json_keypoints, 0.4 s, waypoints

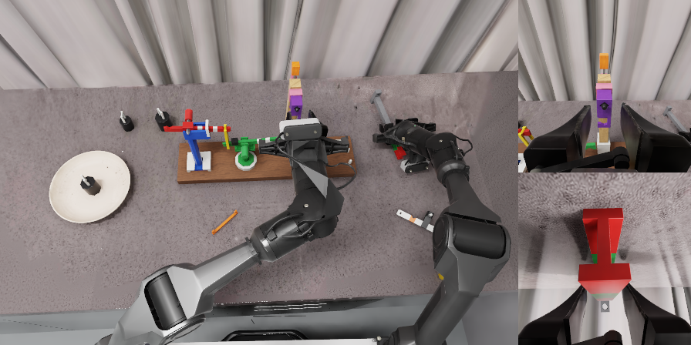R 545 -357 27, 73 16 -66, -21 98 1, 38. L 408 -80 266, 97 1 -26, 1 -100 0, 33. Camera 2 9 852, 45 -1 -89, -3 -100 0
{"right": {"points": [457.0, -376.4, 106.0, 551.1, -385.4, 26.5, 539.0, -328.2, 27.2]}, "left": {"points": [292.1, -81.2, 296.9, 408.2, -106.1, 265.5, 407.6, -53.6, 265.7]}}

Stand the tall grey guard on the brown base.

{"right": {"points": [466.5, -373.5, 100.4, 560.9, -383.5, 21.5, 549.1, -326.6, 21.5]}, "left": {"points": [292.1, -81.1, 297.0, 408.3, -106.2, 265.5, 407.6, -53.0, 265.7]}}
